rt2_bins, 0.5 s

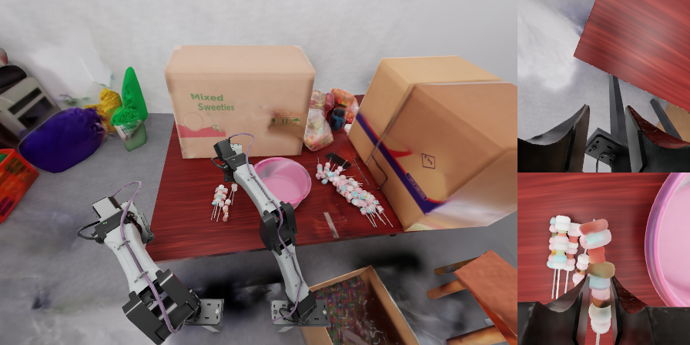R 471 72 180, 62 5 -78, 6 -100 -2, 20. L 185 368 164, 35 23 -91, 56 -83 1, 38. Camera -104 -23 889, 65 -1 -76, 1 -100 2

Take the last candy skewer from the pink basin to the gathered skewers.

0 129 132 78 126 138 120 210 128 128 128 128 128 128 143
